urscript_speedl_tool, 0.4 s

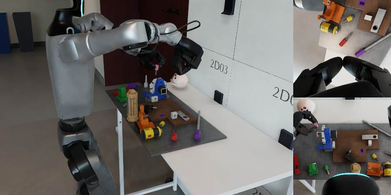R 117 293 859, -19 97 -14, 78 24 59, 0, tips -13 83 122, -12 91 121, -50 44 58. L 47 366 1169, 32 50 -80, 91 7 41, 13, tips 7 74 121, 9 94 127, 46 41 54. Camera 514, 0 40 92, 100 -1 0

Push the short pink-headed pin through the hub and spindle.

speedl(in_tool([0.000, 0.000, 0.000, 0.00, 0.00, 0.00]), a=5) # right
rq_move(255) # right
set_thumb([0.000, 0.000, 0.000]) # right
set_index([0.000, 0.000, 0.000]) # right
set_middle([0.000, 0.000, 0.000]) # right
speedl(in_tool([0.017, -0.003, 0.011, -0.03, 0.01, 0.12]), a=5) # left
rq_move(255) # left
set_thumb([0.000, 0.000, 0.000]) # left
set_index([0.000, 0.000, 0.000]) # left
set_middle([0.000, 0.000, 0.000]) # left
